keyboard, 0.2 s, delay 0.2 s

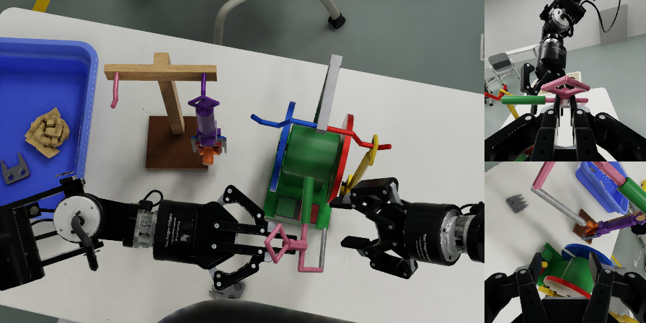R 142 788 209, -70 66 28, -30 -62 72, 62. L 54 709 159, 99 8 -10, -11 23 -97, 14. Camera 1034, 0 93 36, 100 0 0

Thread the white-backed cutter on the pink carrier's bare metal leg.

R> a27 f36 s15 k8 e10 j2 x1 L> r5 w9 i1 q1 x14
